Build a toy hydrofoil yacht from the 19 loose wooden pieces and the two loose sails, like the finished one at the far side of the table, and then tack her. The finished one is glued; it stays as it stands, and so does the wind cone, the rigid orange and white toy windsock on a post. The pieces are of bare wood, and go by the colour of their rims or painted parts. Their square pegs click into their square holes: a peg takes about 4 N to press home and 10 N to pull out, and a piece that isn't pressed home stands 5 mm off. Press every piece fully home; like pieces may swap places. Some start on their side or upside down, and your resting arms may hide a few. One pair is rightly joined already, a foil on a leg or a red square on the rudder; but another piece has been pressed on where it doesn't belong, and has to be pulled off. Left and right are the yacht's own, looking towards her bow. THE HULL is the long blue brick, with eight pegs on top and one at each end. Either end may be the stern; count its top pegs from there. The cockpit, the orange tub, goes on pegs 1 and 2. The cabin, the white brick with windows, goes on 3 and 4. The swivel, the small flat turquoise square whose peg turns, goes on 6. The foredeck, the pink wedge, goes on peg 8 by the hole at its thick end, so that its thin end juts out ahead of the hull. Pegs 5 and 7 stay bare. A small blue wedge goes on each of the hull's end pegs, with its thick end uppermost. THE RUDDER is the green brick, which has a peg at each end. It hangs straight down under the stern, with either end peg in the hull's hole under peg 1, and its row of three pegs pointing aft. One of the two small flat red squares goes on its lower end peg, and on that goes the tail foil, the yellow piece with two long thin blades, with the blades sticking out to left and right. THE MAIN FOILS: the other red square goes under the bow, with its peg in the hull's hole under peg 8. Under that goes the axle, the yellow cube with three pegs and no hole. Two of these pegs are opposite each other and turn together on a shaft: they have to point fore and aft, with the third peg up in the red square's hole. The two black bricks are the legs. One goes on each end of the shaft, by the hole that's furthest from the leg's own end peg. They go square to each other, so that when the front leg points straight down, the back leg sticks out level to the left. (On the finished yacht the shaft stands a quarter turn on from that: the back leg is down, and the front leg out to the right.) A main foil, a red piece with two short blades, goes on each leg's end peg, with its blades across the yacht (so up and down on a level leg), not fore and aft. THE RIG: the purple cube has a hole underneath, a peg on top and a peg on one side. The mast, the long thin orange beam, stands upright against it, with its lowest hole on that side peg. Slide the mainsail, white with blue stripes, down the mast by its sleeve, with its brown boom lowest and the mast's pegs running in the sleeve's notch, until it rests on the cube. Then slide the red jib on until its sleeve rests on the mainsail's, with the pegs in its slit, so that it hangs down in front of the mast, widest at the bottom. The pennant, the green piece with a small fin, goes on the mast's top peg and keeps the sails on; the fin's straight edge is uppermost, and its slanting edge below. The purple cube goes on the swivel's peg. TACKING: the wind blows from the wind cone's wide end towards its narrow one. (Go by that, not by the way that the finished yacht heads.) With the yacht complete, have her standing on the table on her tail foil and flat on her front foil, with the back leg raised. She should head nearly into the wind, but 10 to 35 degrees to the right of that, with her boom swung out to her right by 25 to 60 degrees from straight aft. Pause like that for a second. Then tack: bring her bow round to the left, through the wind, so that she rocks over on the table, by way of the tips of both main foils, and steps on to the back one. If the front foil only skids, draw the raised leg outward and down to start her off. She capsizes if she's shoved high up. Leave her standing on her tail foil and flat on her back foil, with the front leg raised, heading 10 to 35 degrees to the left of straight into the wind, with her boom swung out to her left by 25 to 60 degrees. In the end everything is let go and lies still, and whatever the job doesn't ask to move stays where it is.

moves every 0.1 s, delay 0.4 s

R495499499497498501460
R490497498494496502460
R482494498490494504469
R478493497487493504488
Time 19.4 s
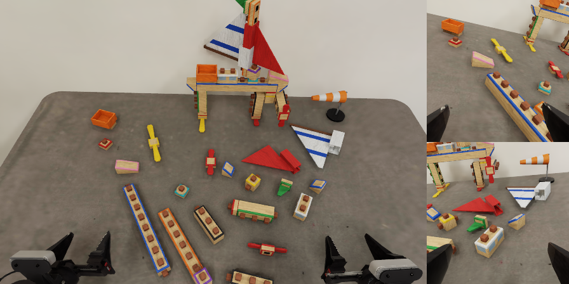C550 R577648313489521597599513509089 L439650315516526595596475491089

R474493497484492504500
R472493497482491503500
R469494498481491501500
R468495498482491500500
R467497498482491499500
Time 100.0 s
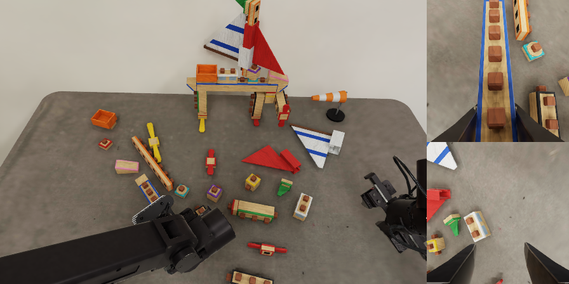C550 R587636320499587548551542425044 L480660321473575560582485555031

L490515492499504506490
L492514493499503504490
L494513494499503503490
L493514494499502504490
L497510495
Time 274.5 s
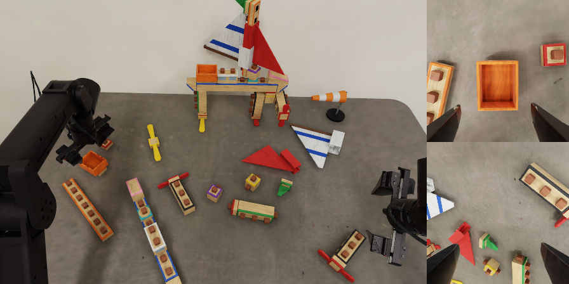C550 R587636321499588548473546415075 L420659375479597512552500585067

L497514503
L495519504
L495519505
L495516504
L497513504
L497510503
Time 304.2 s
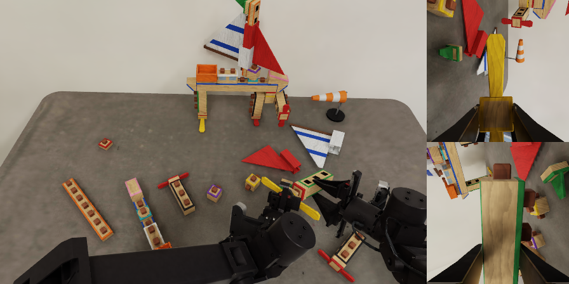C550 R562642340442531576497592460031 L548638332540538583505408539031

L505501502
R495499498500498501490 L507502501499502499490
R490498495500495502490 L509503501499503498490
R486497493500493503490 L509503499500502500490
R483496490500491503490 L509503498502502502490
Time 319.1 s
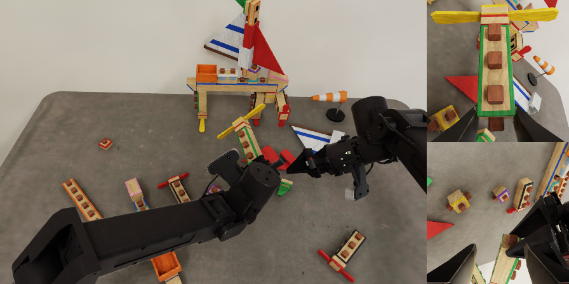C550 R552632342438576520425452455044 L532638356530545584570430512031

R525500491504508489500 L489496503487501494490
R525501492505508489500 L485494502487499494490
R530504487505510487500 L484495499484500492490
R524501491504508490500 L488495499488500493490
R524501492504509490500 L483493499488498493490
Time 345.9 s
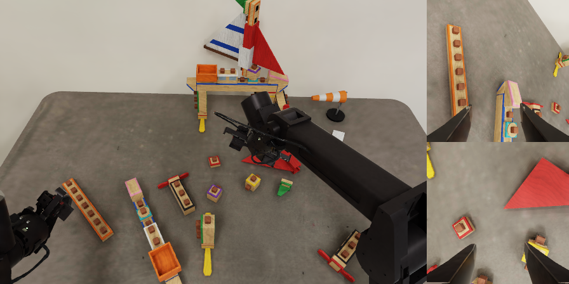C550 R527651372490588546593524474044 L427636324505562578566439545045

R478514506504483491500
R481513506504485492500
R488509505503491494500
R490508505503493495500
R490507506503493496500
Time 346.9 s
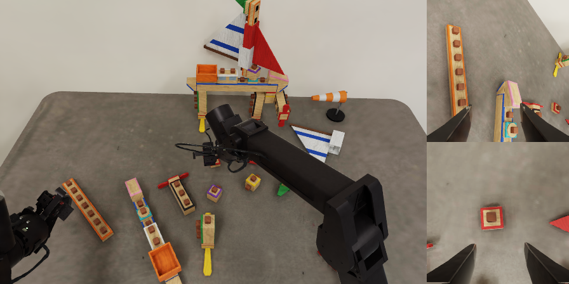C550 R510661375488587548598503518044 L427636324505562578566439545045

R495510506501498498500
R496508505
R497506504
R498503504
R498502503
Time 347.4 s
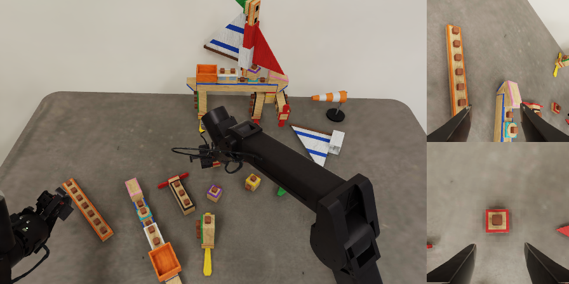C550 R509663376489587548598500522044 L427636324505562578566439545045

R499502503
R499503503
R499503503
R499503502
R500502501
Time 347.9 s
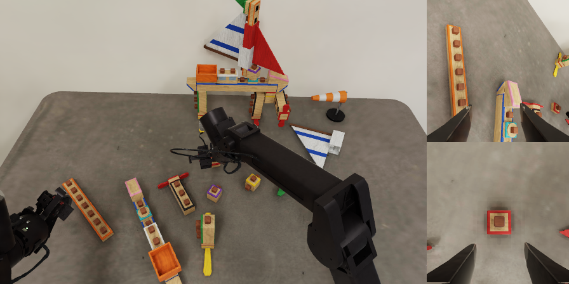C550 R508664377489587548597500523044 L427636324505562578566439545045

hold
hold
hold
hold
R499507504
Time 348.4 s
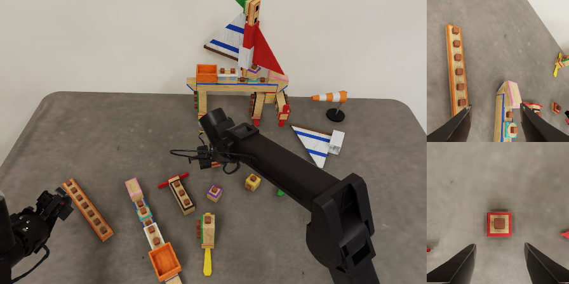C550 R508664377489587549597500523044 L427636324505562578566439545045

R498513508
R498517510
R499515511
R499511510
R499509508
R499507506
R499507506
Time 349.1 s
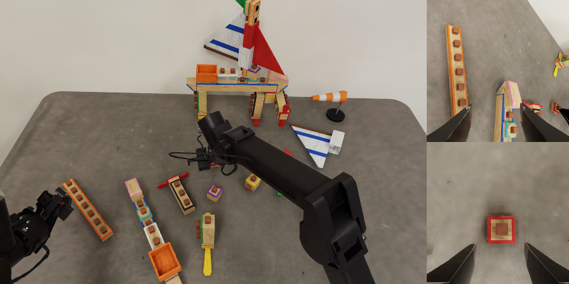C550 R507671380490587549597499523044 L427636324505562578566439545045

R499506506
R499506505
R499506505
R499505505
R500503503500499501460
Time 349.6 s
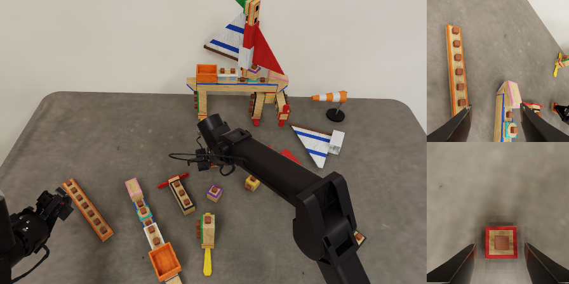C550 R507674383490587549597499523044 L427636324505562578566439545045

R500501501500499501460
R500499501500500501468
R500499500499500501470
R501499500499500501470
R501500500499500501470
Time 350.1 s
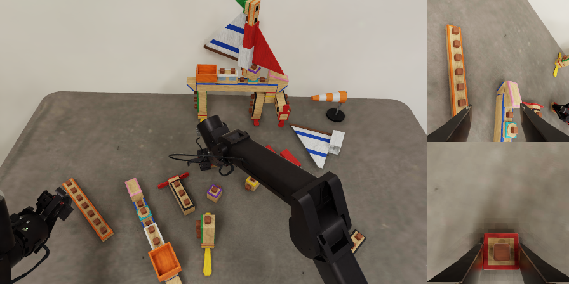C550 R506677384489586549597499523031 L427636324505562578566439544045

hold
hold
hold
hold
hold
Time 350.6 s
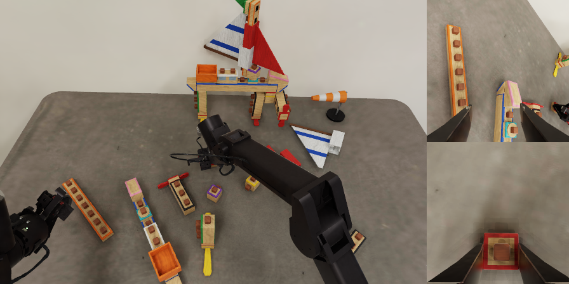C550 R506676384489586549597499523031 L427636324505562578566439544045

R500489500
R500478500
R507474496499507501490
R513475491498513501490
R519480488498519500490
R522485487497521500490
R522488486498522500490
R523489485498523500490
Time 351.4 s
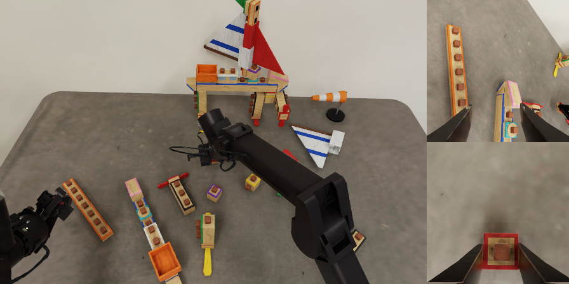C550 R508669383491587548599501517031 L427636324505562578566439544045

R523489485500523500490
R523490484500523500490
R523491484501522499490
R523492483501522498490
R523493484502521498490
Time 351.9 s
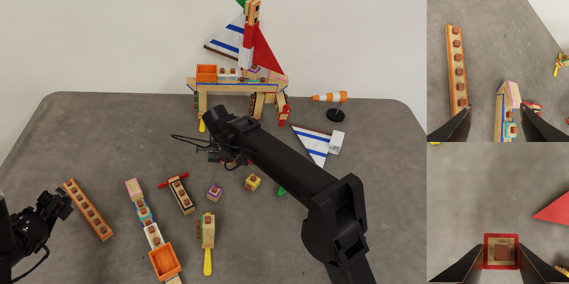C550 R518664376506589545599502483031 L427636324505562578566439544045

R522493484503520498490
R520494487503517498490
R517495489503515498490
R511496492502510498490
R510497493502508498490
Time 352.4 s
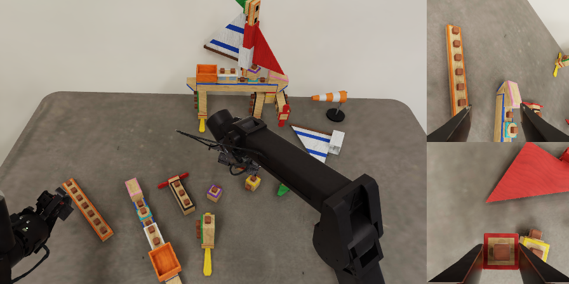C550 R528662369521589541588501452031 L427636324505562578566439544045

R509497493502507498490
R509497494502506497490
R506500496502504498490
R503502498502502498490
R501503500
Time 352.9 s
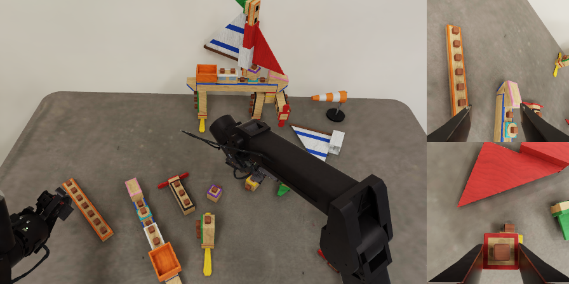C550 R533662365529588538578501437031 L427636324505562578566439544045

R501504500
R502502500
R501498500
R501496500
R501496500
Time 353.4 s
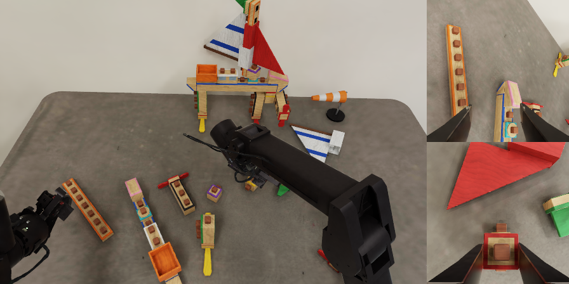C550 R534664364531587538576501435031 L427636324505562578566439544045

R502496500
R501496500
R501497500
hold
hold
hold
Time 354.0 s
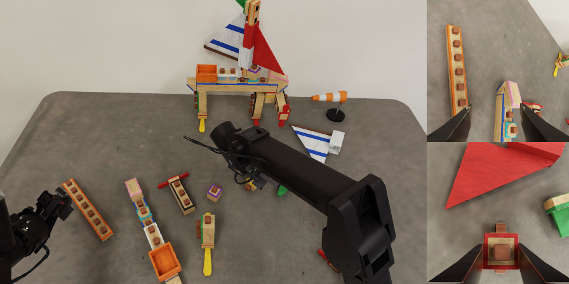C550 R535664364531587538576501435031 L427636324505562578566439544045

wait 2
R500502499
R499505499
R499504500
R499502501
hold
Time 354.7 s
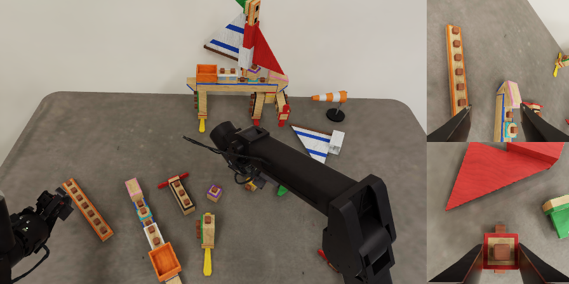C550 R535664364532586539576501435031 L427636324505562578566439544045

hold
hold
hold
hold
hold
R500503500499499500490
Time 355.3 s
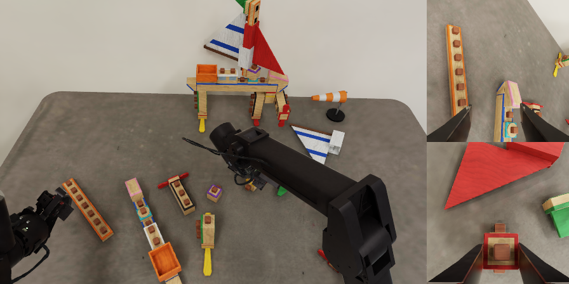C550 R535665364532586539576501435031 L427636324505562578566439544045

R500505499
R500506499
R500506500
R499505501
R499506500
R500511497497500501490
R500515494495499501490
R500516492495501499490
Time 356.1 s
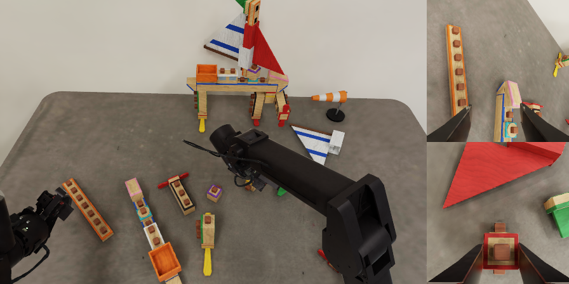C550 R535666364532586539577501436031 L427636324505562578566439544045

R500518491496503498490
R500516492497502499490
R500516493496501500490
R501515494495500504490
R501515494494500507490
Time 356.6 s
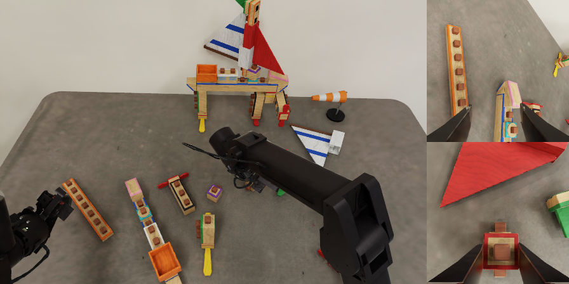C550 R534669364535585540575500434031 L427636324505562578566439544045

R500515494495500504490
R500515494495500500490
R500515494494498498490
R501515493493497497490
R501515493491496498490
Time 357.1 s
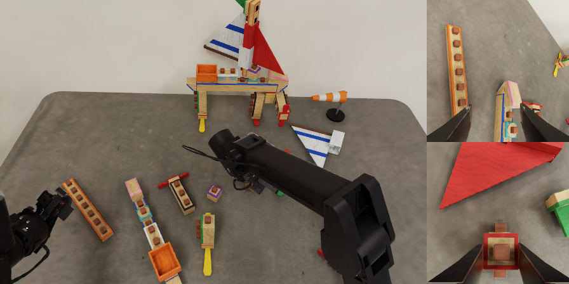C550 R535669364533585540575503434031 L427636324505562578566439544045

R501515493489495499490
R501515493490496502490
R502515492491497505490
R501515492493498506490
R500515492494499506490
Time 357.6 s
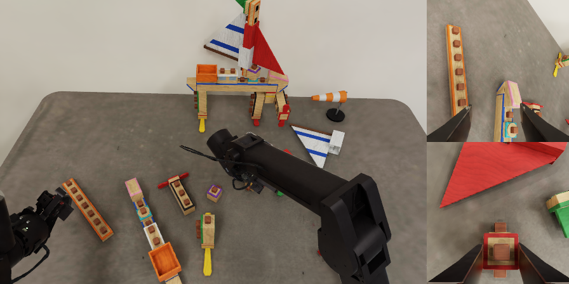C550 R534669364535585539577498436031 L427636324505562578566439544045

R500515492496501504490
R500516492498503503490
R499516492498504501490
R499515493497505498490
R499507497496502500490
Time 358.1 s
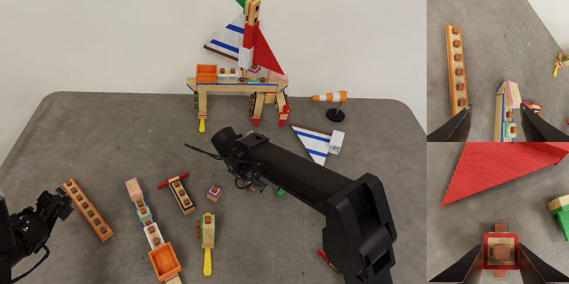C550 R535669364530587540578501438031 L427636324505562578566439544045

R500498501496499501490
R500497500496498502490
R499496499497498502490
R499498498
R499498499
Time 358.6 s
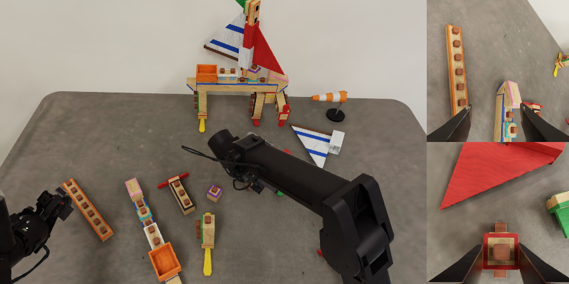C550 R535668364533586539576501435031 L427636324505562578566439544046

R500498500
R500498500
R500498500
R500498500
R500498500
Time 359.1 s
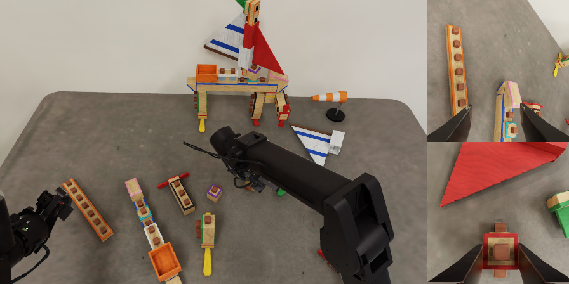C550 R535668364532587538577500436031 L427636324505562578566439544046

R500498500
hold
hold
hold
R500502500
R500504500
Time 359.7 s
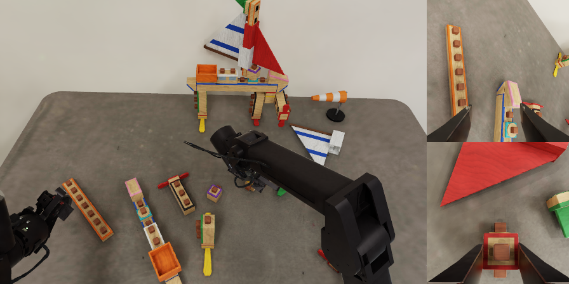C550 R535668364531587538577501436031 L427636324505562578566439544046

R500504500501500500515
R500503500501500500515
R499501501500500500513
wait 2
R501504499
R501504499
R498493495
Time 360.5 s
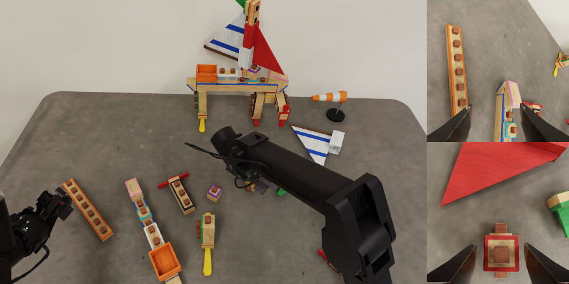C550 R534668364530587539577502436044 L427636324505562578566439544046

R495482492
R489476486
R486474483
R491487488501501499500
R497498494
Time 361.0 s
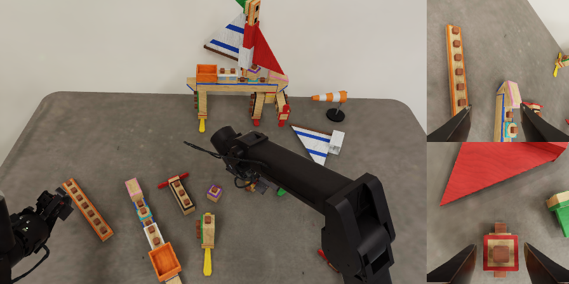C550 R534667363531587537577500436044 L427636324505562578566439544046

R501504499
R500504500
hold
hold
hold
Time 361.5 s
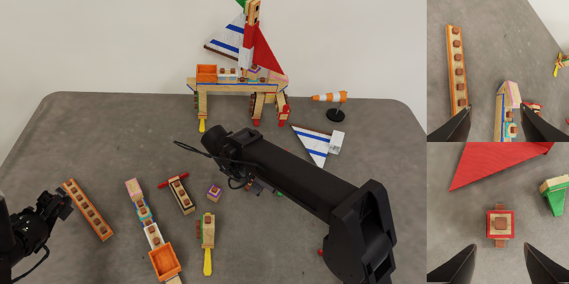C550 R530662358531587537577500436044 L427636324505562578566439544046

hold
hold
hold
hold
hold
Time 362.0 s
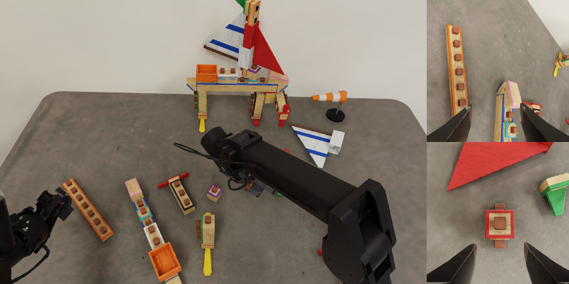C550 R530662358531587538577500436044 L427636324505562578566439544046

R503506503
R505513505
R507517508
R507516509
R505512508
R503510507
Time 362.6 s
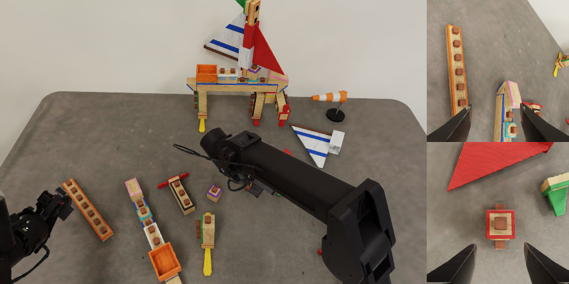C550 R531665359532587538576500436044 L427636324505562578566439544046

R503509506
R503508505
R503507504
R502507503
R503507503
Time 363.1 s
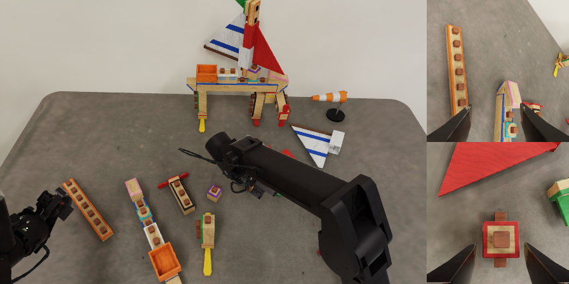C550 R533671362532586538576500435044 L427636324505562578566439544046

R502506503
R501504502500499501460
R500502501500499501460
R500500501500499501469
R500500501499500501469
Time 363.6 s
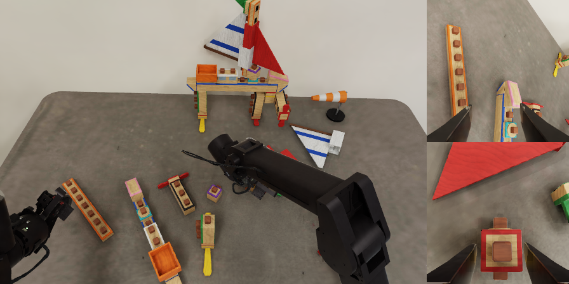C550 R534674363533586539576500435044 L427636324505562578566439544046

R500500501499500501469
hold
hold
hold
hold
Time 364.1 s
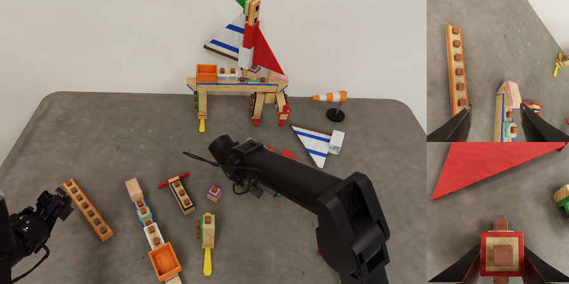C550 R534674363532586539577500436031 L427636324505562578566439544046

hold
hold
hold
R501490500
R501480500
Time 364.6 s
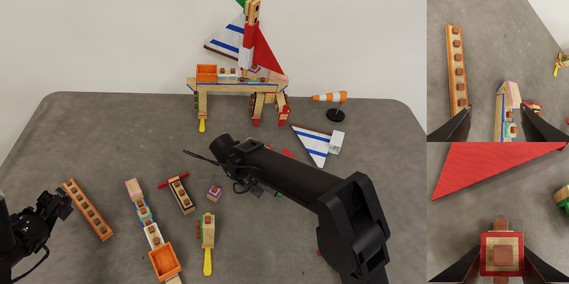C550 R534674363532587538577500436031 L427636324505562578566439544046

R511470500500499500490
R520464499500498500490
R531471499501497500490
R535483497500496500490
R533490497500495500490
R532493497501495500490
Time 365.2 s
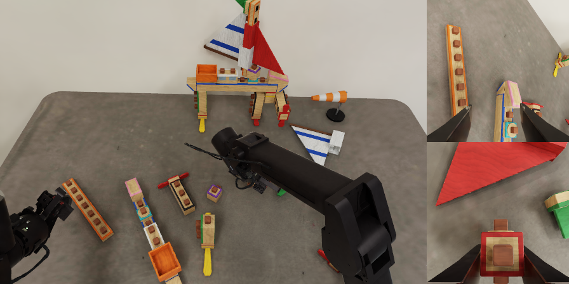C550 R538665364531587538577500436031 L427636324505562578566439544046

R532496495502494500490
R528498496502495501490
R527500495502495501490
R528502492503495500490
R522501494503496500490
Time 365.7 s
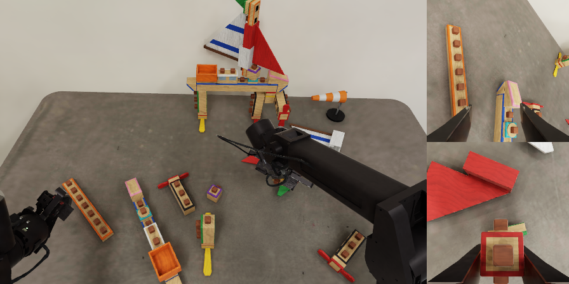C550 R556662360530588538581498441031 L427636324505562578566439544046

R518504496503496500490
R516508495503496501490
R514507495503497500490
R508506498503497500490
R504507500503498501490
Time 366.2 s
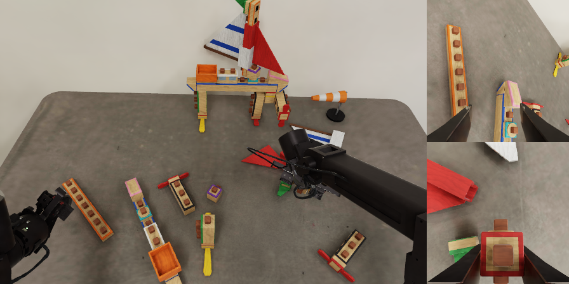C550 R568664355528587540584498445031 L427636324505562578566439544046

R504508500503499501490
R501504502503499501490
R499502503503499501490
R498503503
R499505502
